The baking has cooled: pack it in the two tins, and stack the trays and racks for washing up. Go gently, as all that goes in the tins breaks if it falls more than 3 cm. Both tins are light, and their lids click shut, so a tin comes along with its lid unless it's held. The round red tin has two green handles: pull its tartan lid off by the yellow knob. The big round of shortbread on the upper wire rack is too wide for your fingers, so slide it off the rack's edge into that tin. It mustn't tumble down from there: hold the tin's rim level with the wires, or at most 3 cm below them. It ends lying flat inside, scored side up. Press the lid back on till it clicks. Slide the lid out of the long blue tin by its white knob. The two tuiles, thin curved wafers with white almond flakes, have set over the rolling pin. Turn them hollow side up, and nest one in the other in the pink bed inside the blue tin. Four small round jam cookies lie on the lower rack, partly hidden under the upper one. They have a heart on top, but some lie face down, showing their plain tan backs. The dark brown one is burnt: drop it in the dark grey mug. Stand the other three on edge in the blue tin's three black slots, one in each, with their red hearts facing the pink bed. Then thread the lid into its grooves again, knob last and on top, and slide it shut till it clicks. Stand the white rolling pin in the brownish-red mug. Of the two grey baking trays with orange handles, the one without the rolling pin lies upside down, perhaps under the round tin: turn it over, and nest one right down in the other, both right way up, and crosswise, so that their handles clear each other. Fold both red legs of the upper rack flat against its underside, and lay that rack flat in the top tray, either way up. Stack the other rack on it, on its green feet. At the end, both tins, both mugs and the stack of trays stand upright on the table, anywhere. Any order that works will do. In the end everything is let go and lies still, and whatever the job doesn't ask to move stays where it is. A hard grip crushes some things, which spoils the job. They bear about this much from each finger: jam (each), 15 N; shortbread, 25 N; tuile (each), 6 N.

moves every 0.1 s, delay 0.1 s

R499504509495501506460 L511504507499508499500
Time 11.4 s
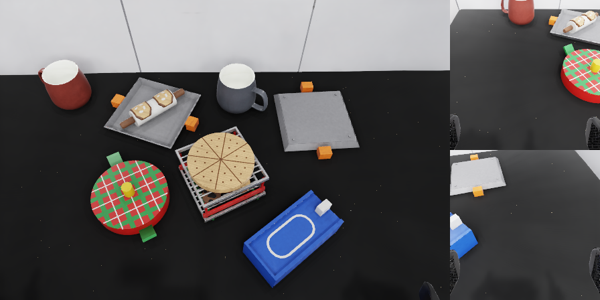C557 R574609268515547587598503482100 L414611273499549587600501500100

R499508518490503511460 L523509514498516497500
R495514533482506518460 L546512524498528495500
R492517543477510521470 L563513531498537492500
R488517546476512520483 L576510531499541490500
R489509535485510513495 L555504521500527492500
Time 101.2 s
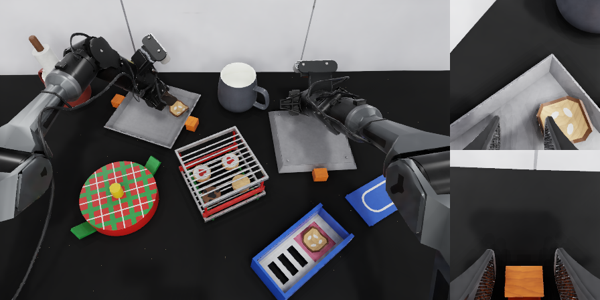C557 R547653387496567574600500506044 L469649386550580532553501415033

L501490492
L501496494
L500501495
L500503496
L500503496
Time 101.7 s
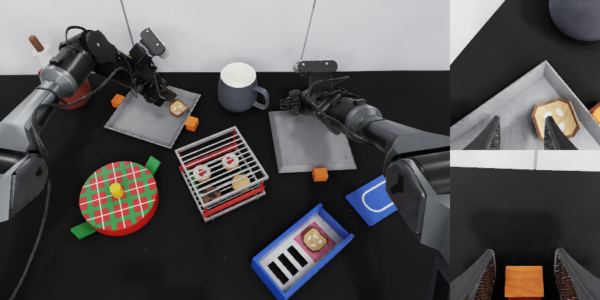C557 R547653387496567574600500506044 L469645385550580533553502415033

L500503496
L500502497
L500501498
hold
hold
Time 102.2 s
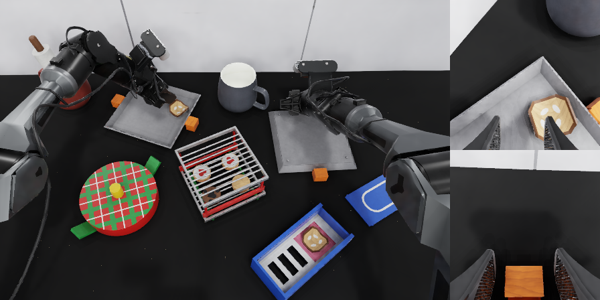C557 R547653387496567574600500506044 L469646384550581531552500415033

hold
hold
L502500497500495500517
L504500494499489500517
L507499492499482500508
L509498493500478500500
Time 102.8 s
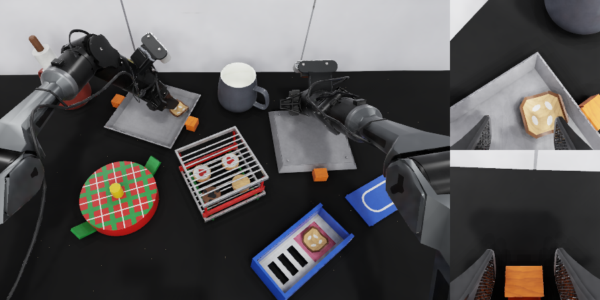C557 R547653387496567574600500506044 L470647381547582532558499418048

L509497494501478500500
L507497495501479500500
L503497499502486500500
L500497502502493500500
L499498504503497500500
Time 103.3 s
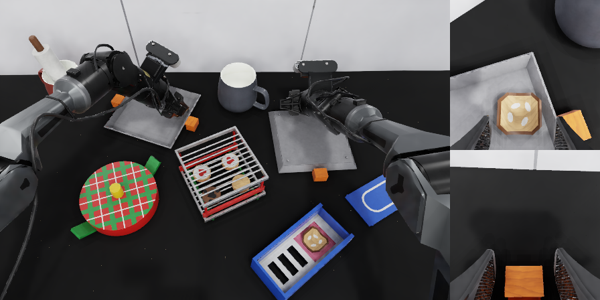C557 R547653387496567574600500506044 L473646377536584541576499436049

L499498504
L499498504
L500498504
L500498503
L500498502
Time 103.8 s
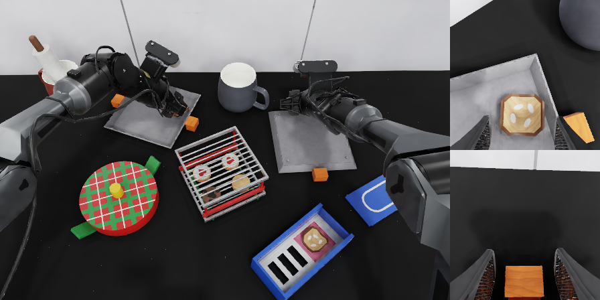C557 R547653387496567574600500506044 L473646377535583543577500437049

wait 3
L501504502
L502509503
L503512504
L504516504
L504516504
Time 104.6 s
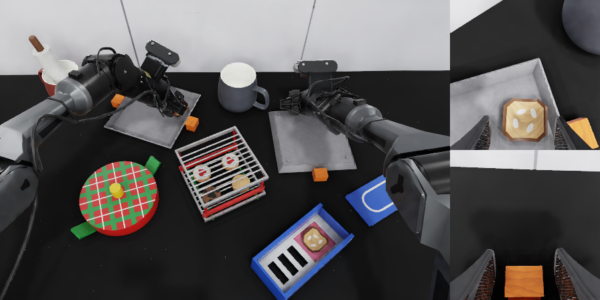C557 R547653387496567574600500506044 L473647379535582544578501437049

L503514504
L503509503
L502505503
L502503502
L502502502
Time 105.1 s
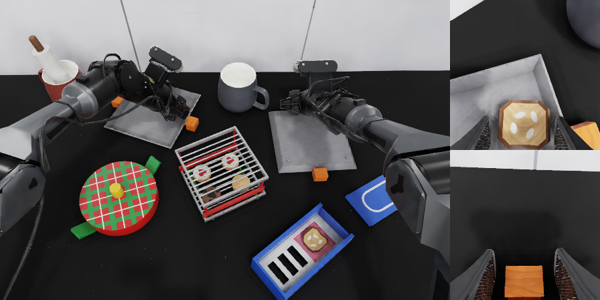C557 R547653387496567574600500506044 L473651379535583544578501437049

L502502502
L502502501
L501502500
L501502500
hold
hold
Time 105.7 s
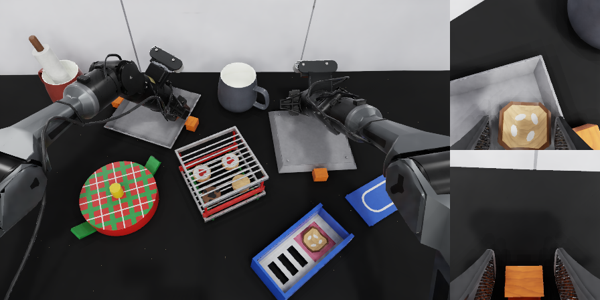C557 R547653387496567574600500506044 L474652379535583544578501437049

hold
hold
hold
hold
L501501500
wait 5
L499501500500499499491
L499501500500499499491
